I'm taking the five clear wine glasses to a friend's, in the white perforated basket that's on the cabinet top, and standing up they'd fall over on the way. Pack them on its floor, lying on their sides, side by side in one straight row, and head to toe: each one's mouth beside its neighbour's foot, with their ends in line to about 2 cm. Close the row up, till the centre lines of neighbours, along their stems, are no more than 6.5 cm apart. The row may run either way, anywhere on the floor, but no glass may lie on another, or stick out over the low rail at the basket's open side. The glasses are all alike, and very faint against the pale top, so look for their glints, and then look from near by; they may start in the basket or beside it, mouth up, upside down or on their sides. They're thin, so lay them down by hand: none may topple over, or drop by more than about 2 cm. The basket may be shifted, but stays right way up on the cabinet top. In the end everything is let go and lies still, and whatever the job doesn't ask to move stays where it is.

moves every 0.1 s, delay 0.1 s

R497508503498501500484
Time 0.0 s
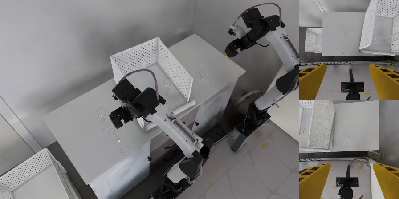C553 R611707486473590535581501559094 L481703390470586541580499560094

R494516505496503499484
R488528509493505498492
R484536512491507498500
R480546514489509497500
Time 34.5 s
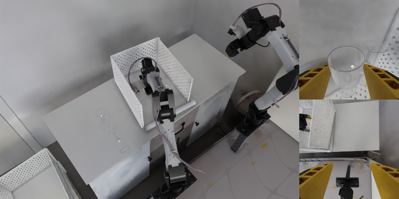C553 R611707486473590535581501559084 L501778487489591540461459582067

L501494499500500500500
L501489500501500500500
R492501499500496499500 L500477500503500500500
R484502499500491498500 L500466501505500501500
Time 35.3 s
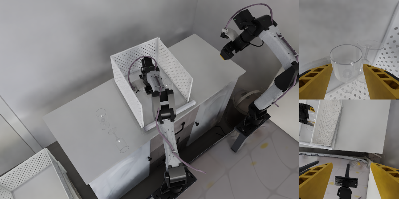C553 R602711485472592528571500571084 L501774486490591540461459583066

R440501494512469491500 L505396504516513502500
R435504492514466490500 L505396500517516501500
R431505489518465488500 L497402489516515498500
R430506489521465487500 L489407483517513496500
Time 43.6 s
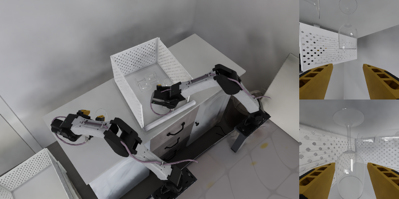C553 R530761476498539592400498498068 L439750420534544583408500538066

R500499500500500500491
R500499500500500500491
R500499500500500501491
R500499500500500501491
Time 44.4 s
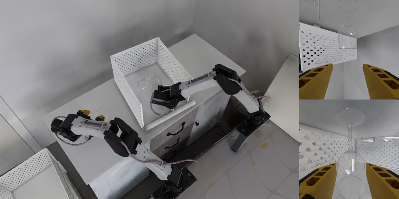C553 R530761476498539592400499498057 L439750420534544583408500538066

R498473501497501503500
R495464502494501508500
R489465505488504516500
R488469507483507522500
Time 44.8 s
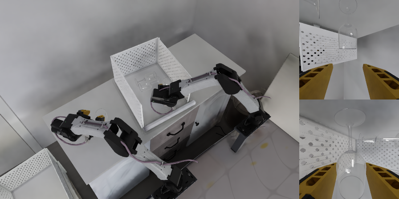C553 R531758476500543590400504498057 L439750420534544583408500538066

R486475508478510527500
R485483506474512529500
R485489503471514530500
R484496501469515530500
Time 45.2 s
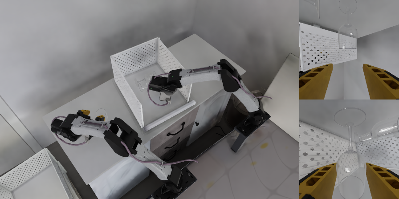C553 R528754480499562579401486510057 L439750420534544583408500538066

R484502499468517529500
R484508497466517527500
R483512495465519525500
R484517493464519522500
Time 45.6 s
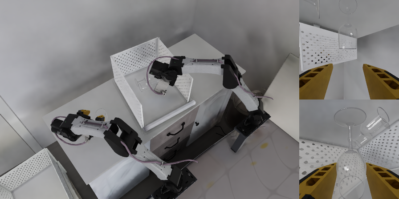C553 R526752482491581558411467533057 L439750420534544583408500538066

R484518491463520521500
R483516489463520521500
R484514489464521519500
R484512488464520517500
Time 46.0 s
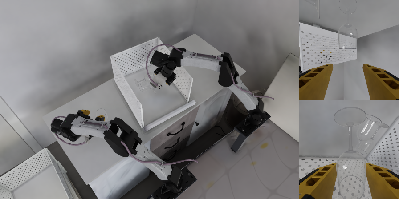C553 R523756483484593532427467560057 L439750420534544583408500538066

R485513488466519515500
R486513488468517513500
R487514488471515511500
R488514488474513509500
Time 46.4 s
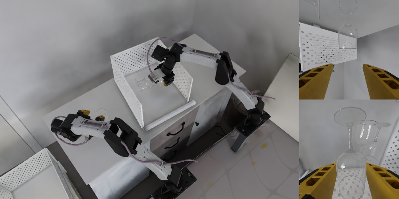C553 R522761483475597508444479580057 L439750420534544583408500538066

R488516489479510507500
R488518491484507507500
R488512492489504506500
R494508492492503503500
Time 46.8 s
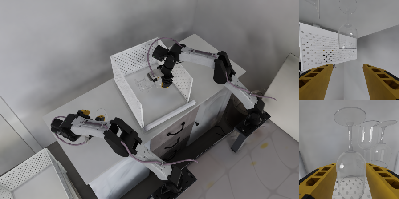C553 R520765483470595495453490588057 L439750420534544583408500538066

R497507492493502501500
R497507493494502501500
R497507493495501501500
R497507493495501501500
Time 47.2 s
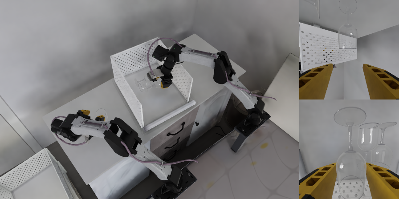C553 R519765482468595493454491588057 L439750420534544583408500538066

R498507495496501501500
R499505496497501500500
R499503498
hold
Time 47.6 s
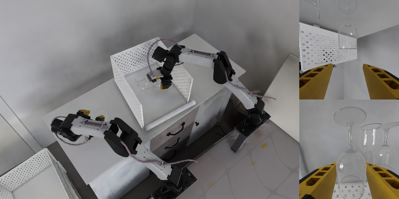C553 R518767481468594490455494589057 L439750420534544583408500538066

hold
R499496501
R499495501
R499495501
R499495501
R499496501
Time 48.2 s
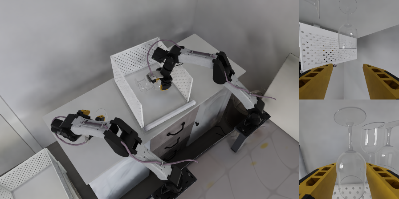C553 R518768480468594489456495589057 L439750420534544583408500538066

R499497500
R500498500
R500498500
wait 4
R499505500500500501500 L501507504500500500520
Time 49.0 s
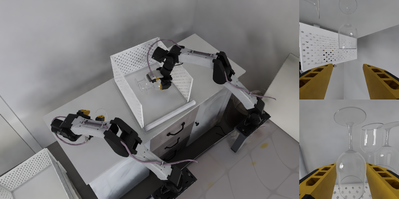C553 R518768481468594489456495589057 L439750420534544583408500538066

R498511500499500502500 L503514508500501500520
R499516499 L506523511500500499510
R502518498 L511532512498500496500
R501516498 L513535511497499493500
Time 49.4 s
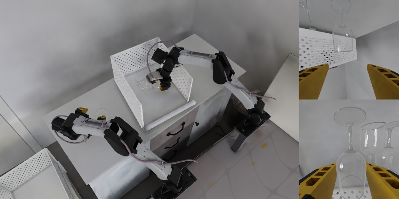C553 R517771481467594490456494589057 L438753423533544583408493540085

R501515499 L512532511497499493500
R502514499 L512532509497499493500
R502514498 L511533508497499493500
R502513499 L511533506496499492500
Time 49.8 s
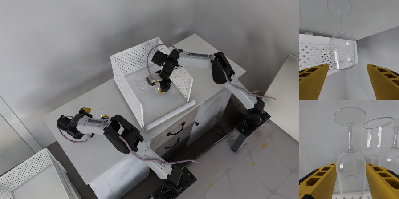C553 R517775481466594490456494589057 L440759428533544584409492540085

R502512499 L510533504496499492500
R503511499 L510533503496499492500
R503510498 L510535501496499492500
R503510498 L510533499495499491500
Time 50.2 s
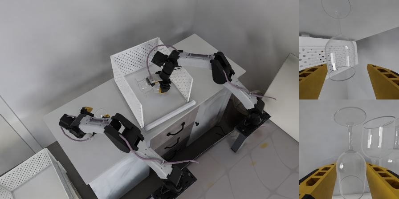C553 R517776481466593490456493589057 L441762431532544584409491540085

R503509499 L509531497495499491500
R503509499 L508529496496499492500
R503507499 L508528496496499492500
R502504500 L508528496496499492500
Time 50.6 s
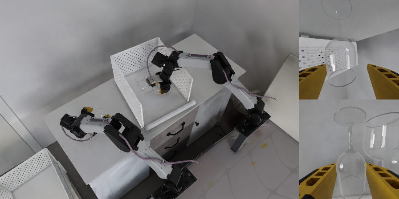C553 R517777481466593489456494589057 L441763431532544584409492540085

R500502500 L508527496496499492500
L507523497497499494500
L504513498498500496500
L501503500
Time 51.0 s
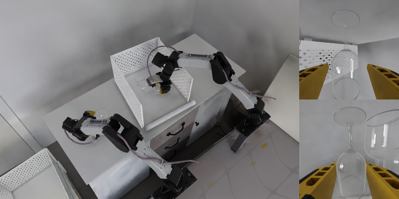C553 R518777481466593488456495589057 L443769430534544583408499539085

L500499500
L498497501
L498496501
L498496501
